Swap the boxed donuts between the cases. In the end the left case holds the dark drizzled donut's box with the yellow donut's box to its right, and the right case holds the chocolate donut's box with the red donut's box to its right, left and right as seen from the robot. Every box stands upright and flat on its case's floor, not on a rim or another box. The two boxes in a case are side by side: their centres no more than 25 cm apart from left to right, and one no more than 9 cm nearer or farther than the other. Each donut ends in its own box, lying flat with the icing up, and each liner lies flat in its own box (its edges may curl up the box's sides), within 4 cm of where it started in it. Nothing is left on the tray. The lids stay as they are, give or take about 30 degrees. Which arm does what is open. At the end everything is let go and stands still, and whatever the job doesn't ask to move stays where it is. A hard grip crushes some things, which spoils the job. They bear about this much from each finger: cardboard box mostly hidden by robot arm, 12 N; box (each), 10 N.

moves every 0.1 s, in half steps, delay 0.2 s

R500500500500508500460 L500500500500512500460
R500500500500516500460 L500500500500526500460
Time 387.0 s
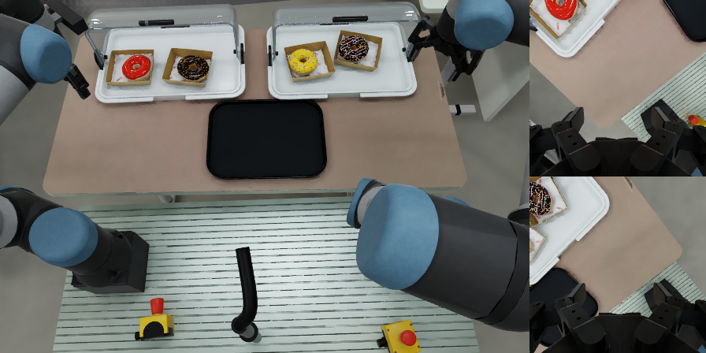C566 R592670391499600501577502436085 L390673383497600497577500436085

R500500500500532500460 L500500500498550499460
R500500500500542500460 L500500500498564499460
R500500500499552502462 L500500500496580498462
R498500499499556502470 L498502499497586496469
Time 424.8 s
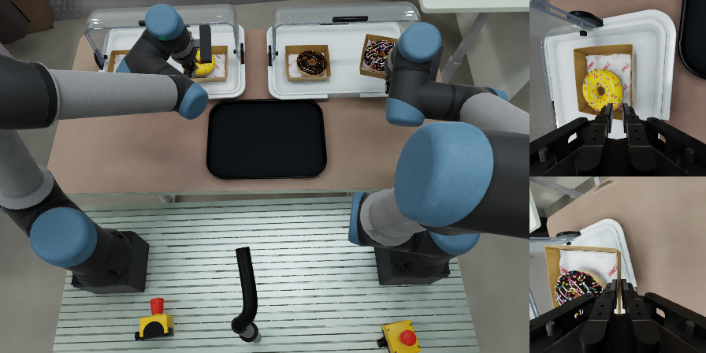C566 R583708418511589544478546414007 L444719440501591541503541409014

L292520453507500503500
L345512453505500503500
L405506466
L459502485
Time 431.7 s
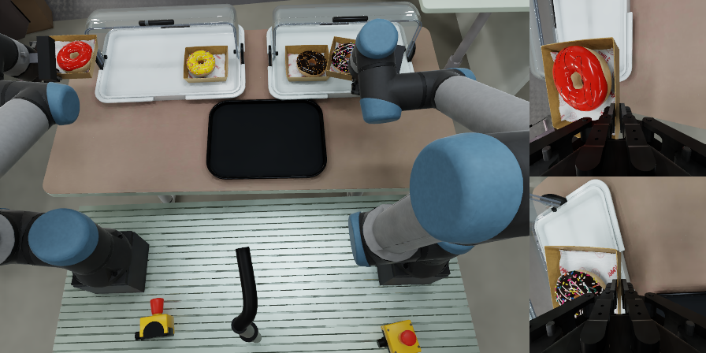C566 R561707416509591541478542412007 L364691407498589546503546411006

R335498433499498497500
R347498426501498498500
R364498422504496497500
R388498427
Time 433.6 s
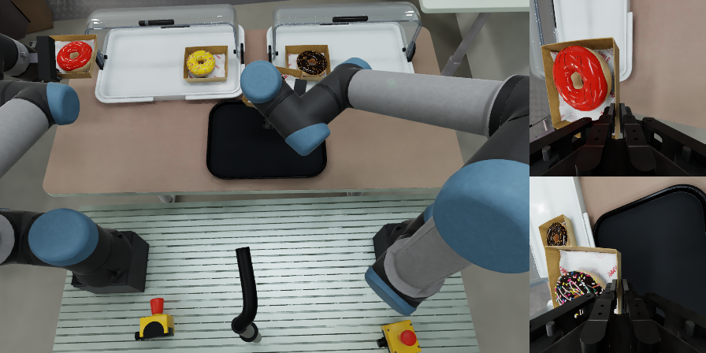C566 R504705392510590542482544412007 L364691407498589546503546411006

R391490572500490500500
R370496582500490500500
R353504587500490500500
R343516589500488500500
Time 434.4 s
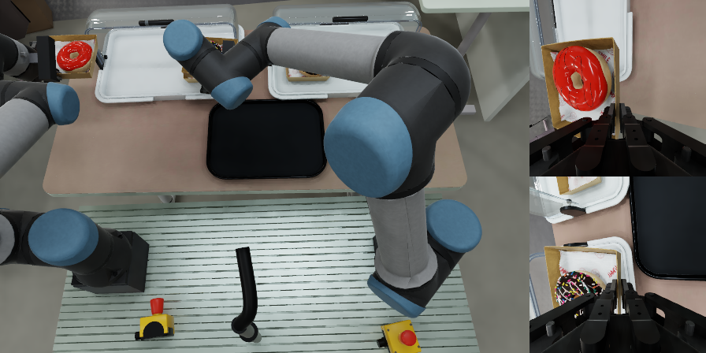C566 R459706420505590543493544410007 L364691407498589546503546411006

R358566548500488500500
R374566538500490500500
R392564527500490500500
R413558516500490500500
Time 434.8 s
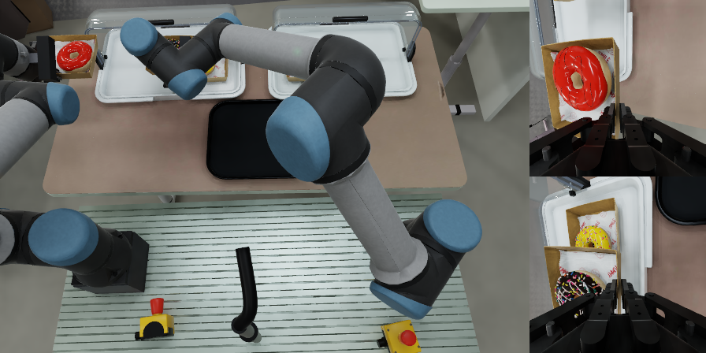C566 R434715430502590544499544410007 L364691407498589546503546411006

R436546509498492499500
R461530504
R484514501
R496506498
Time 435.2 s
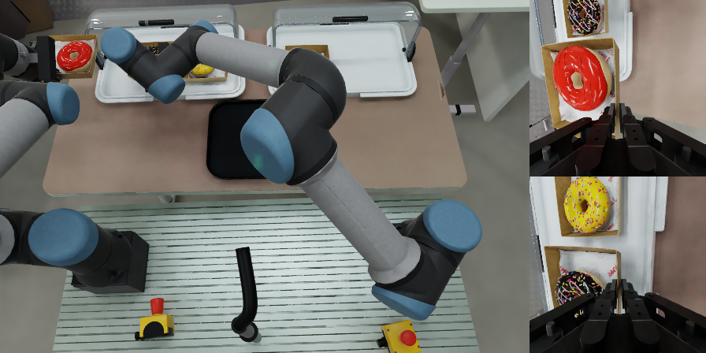C566 R416726435499590544504544410007 L364691407498589546503546411006

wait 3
R499506506
R499510515497500501500
R500516520
R500520518
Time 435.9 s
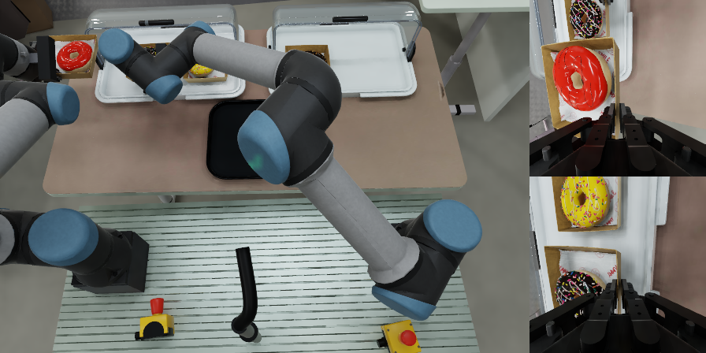C566 R415727435499590543505543410007 L364691407498589546503546411006

R500524513497500501500
R499524511
R500524509496500503500
R500524509
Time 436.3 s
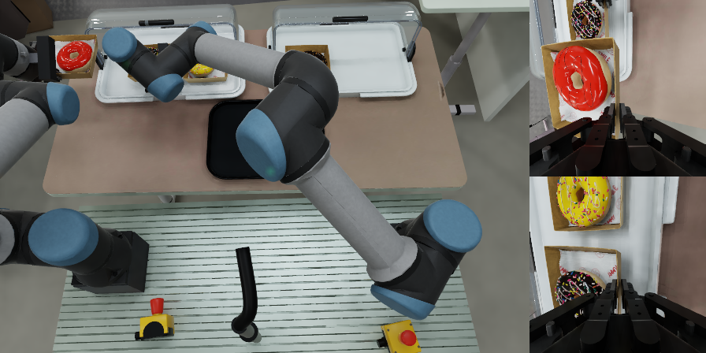C566 R415731438499591542505542409007 L364691407498589546503546411006

R501522507496500503500
R500522504
R501518503
R501516503
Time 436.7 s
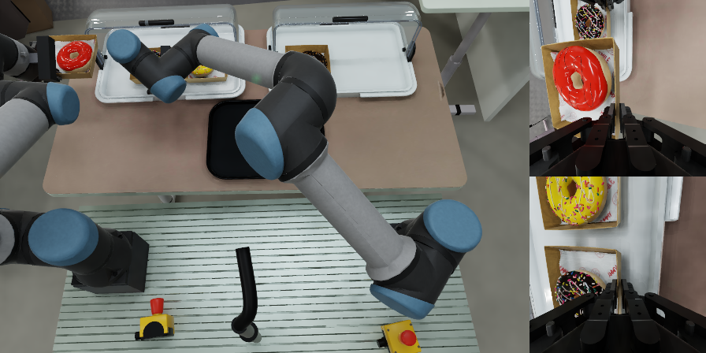C566 R415735439497592540504540408007 L364691407498589546503546411006

R501512503
R501512503
R501508503
R501504503
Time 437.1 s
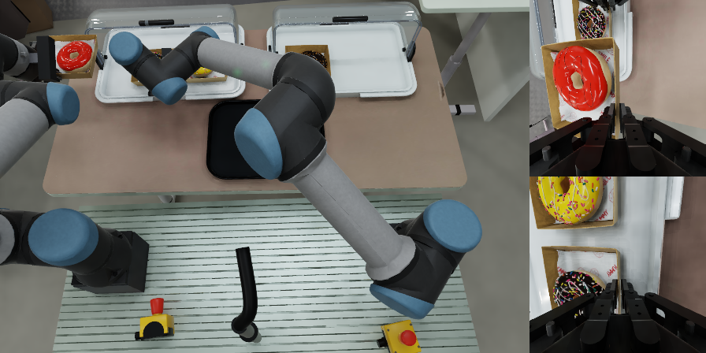C566 R415738439497592539504540408007 L364691407498589546503546411006

R501502503500500500507
R501502503500500500507
R502500501500500500507
hold
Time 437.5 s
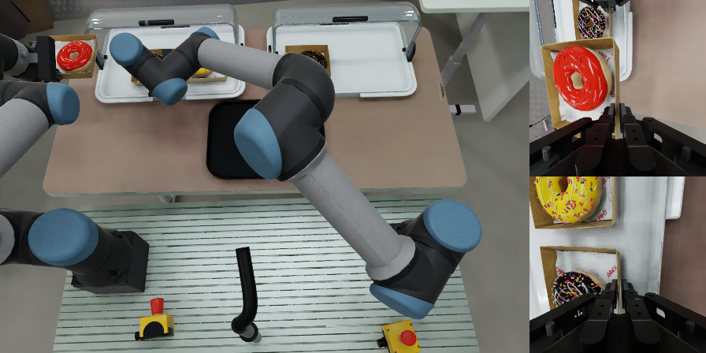C566 R415738439497592539504540408007 L364691407498589546503546411006

hold
hold
hold
hold
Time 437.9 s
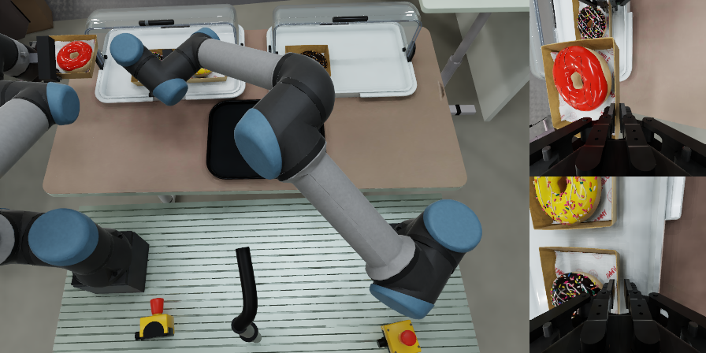C566 R415739439497592539504540408014 L364691407498589546503546411006

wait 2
R500494500
R499488497
R501480494
R500474491
R504466486
R505460485
R522454477500500500540
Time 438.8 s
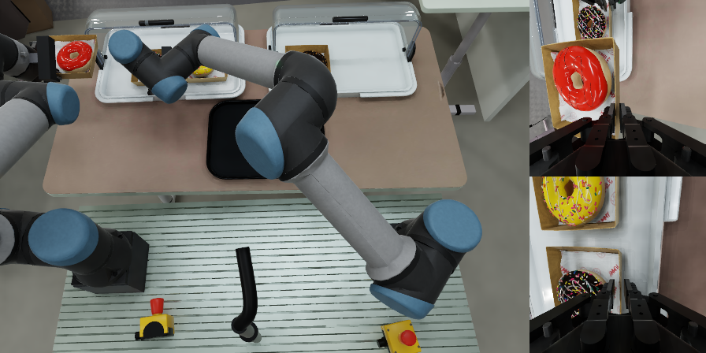C566 R415735438497592540504540408014 L364691407498589546503546411006

R536452471500500500540
R552448460500500500540
R557444458500500500540
R569440453500500500540
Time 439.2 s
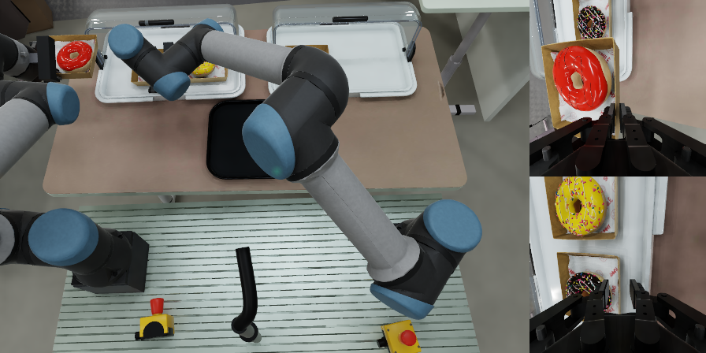C566 R420727434497592539504540408034 L364691407498589546503546411006

R575438449500500500531
R568444455500500500518
R556454460500500500505
R539468474
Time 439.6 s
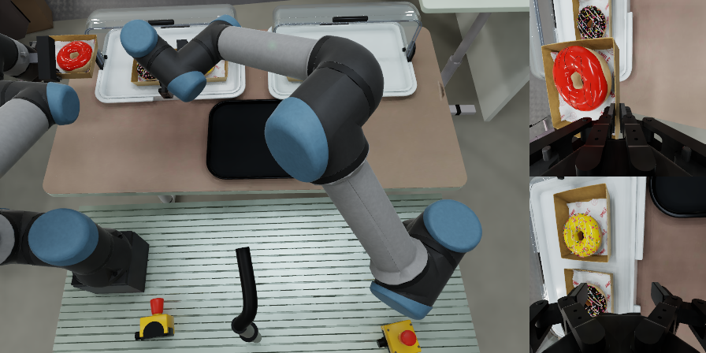C566 R431718427497592539504539408080 L364691407498589546503546411006

R530476479
R513488491
R507494494
hold
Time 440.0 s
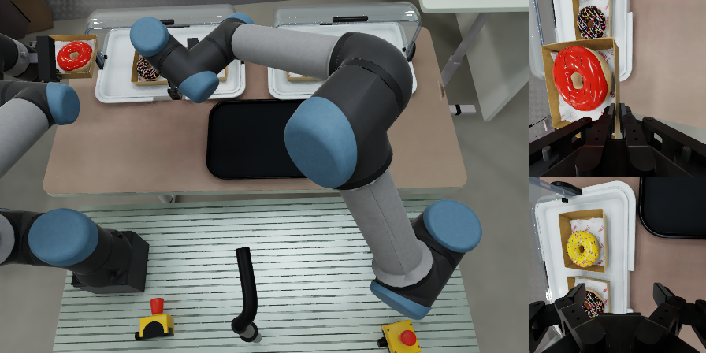C566 R439711421497592539504539408085 L364691407498589546503546411006

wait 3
R512492508500502500500
R549466532500508500500
R606428566500514500500
R667392590500522500500
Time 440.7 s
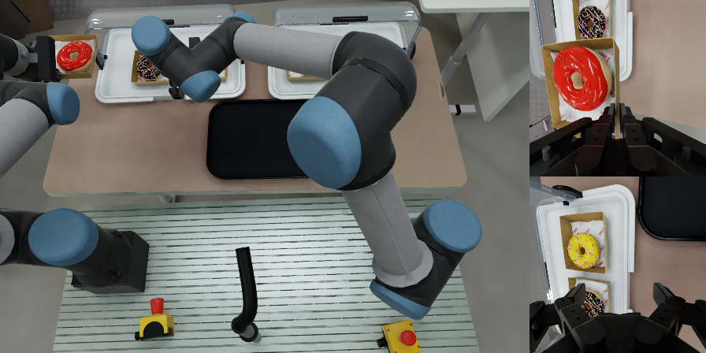C566 R441709421497592539503539408085 L364691407498589546503546411006

R723366599500530500500
R772348589501536498500
R686400550501524498500
R707398529500526500500
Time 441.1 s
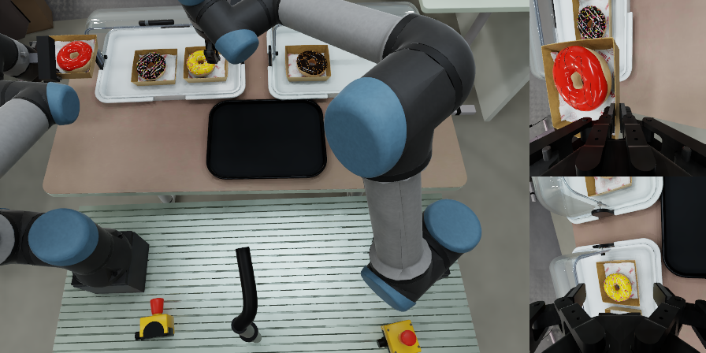C566 R467693435502592540492540408085 L364691407498589546503546411006

R751388508500532500500
R719402504500528500500
R718412475501530498500
R743414440501536498500
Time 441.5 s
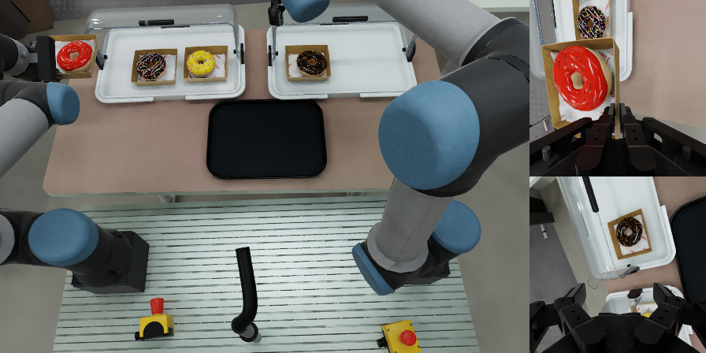C566 R517668443511592538472540413085 L364691407498589546503546411006

R711424443501530498500
R689438419500530500500
R693446388500534500500
R738440338501546498500
